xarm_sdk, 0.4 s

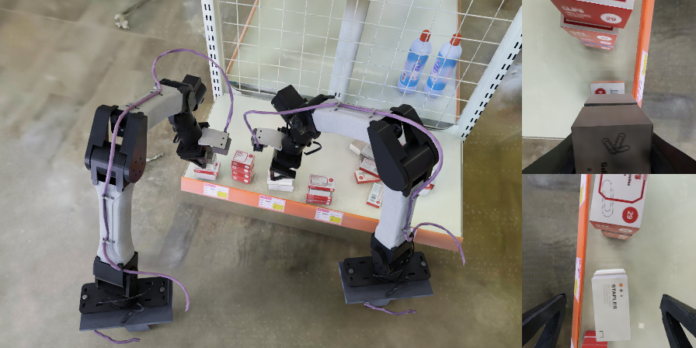R 291 -79 97, 9 36 -93, 96 -27 -1, 82. L 344 112 76, -9 -24 -97, -96 26 2, 38. Camera -377 32 1050, 56 -6 -83, -10 -99 0
right.set_servo_cartesian([290.8, -79.3, 97.0, -179.5, -21.6, 74.3])
right.set_gripper_position(774)
left.set_servo_cartesian([343.6, 111.8, 75.5, 178.8, -14.5, -105.0])
left.set_gripper_position(356)

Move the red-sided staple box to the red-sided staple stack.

right.set_servo_cartesian([306.5, -5.5, 123.8, -177.8, -18.8, 72.3])
right.set_gripper_position(785)
left.set_servo_cartesian([340.7, 212.4, 114.4, 179.8, -14.4, -104.5])
left.set_gripper_position(0)
